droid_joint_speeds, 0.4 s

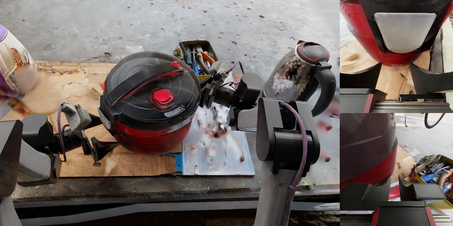R joints -7 134 74 56 -69 -6, 528 -131 86, 46 89 -2, 89 -46 4, 23. L joints 6 116 35 69 68 12, 384 117 67, 47 -88 -8, -88 -47 -1, 87. Camera -3 2 710, 58 -9 -81, -5 -100 7

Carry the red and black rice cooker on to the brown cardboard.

[0.04, 0.05, 0.07, 0.00, -0.02, 0.00, 0.71, 0.02, -0.03, -0.05, 0.01, -0.04, 0.00, 0.00]
